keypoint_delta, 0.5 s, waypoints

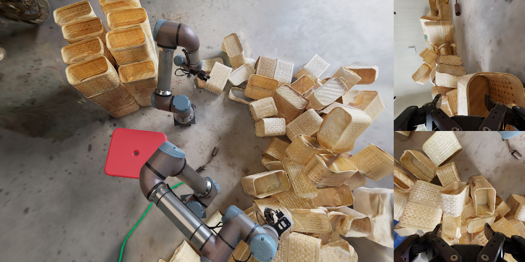R 349 926 -199, 48 88 4, -11 2 99, 87. L 100 1383 795, 83 20 -51, -8 97 24, 88. Camera 1531, 0 97 25, 100 0 0

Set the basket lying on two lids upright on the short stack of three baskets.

L507521503510476490488473498
